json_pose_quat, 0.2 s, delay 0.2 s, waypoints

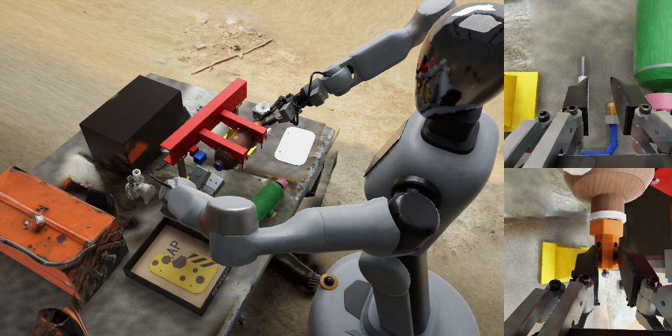R 537 -177 204, 68 45 -58, 67 -5 74, 20. L 522 115 90, -3 -61 -79, -100 6 -1, 23. Camera 40 778 1189, 32 -58 -75, -87 -49 1
{"right": {"position": [0.537, -0.177, 0.204], "rotation": [0.129, 0.576, 0.676, 0.441], "gripper": 0.020}, "left": {"position": [0.522, 0.115, 0.090], "rotation": [0.234, 0.648, -0.690, 0.224], "gripper": 0.023}}

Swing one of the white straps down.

{"right": {"position": [0.536, -0.177, 0.201], "rotation": [0.124, 0.577, 0.680, 0.435], "gripper": 0.000}, "left": {"position": [0.487, 0.095, 0.180], "rotation": [0.266, 0.636, -0.681, 0.249], "gripper": 0.018}}
